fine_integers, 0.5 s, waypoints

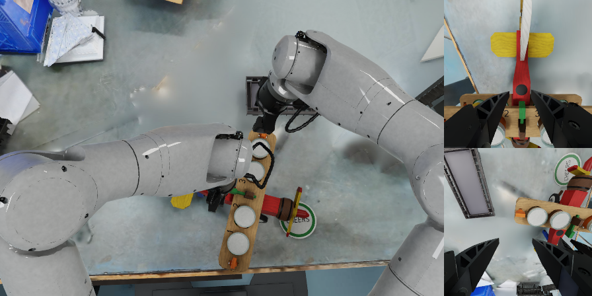R 490 -92 237, 5 24 -97, -98 17 -1, 63. L 333 -1 153, -1 0 -100, 96 -28 -1, 50. Camera 120 6 1026, 34 -2 -94, -5 -100 0
49011,-9209,23698,-18873,22477,2228,6299,33259,-94,15280,-25057,-18825,32,5034

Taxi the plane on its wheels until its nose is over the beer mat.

48993,-9233,23669,-18876,22488,2235,6393,33171,-168,18000,-25125,-18842,80,6024
